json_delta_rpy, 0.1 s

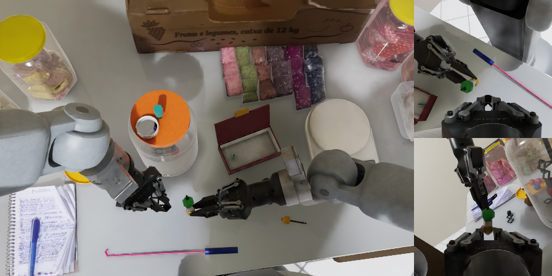R 244 55 99, -3 97 -25, 83 -12 -55, 17. L 256 110 119, -27 -36 -89, -54 83 -17, 12. Camera 100 53 980, 32 -6 -95, -17 -99 0

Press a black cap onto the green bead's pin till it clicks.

{"right": {"position": {"x": 0.8, "y": -0.6, "z": -2.6}, "rotation": {"roll": -0.3, "pitch": 3.6, "yaw": -0.2}, "grip": 0.02}, "left": {"position": {"x": 3.9, "y": -3.6, "z": 4.9}, "rotation": {"roll": 0.7, "pitch": -2.4, "yaw": -2.5}, "grip": 0.00}}
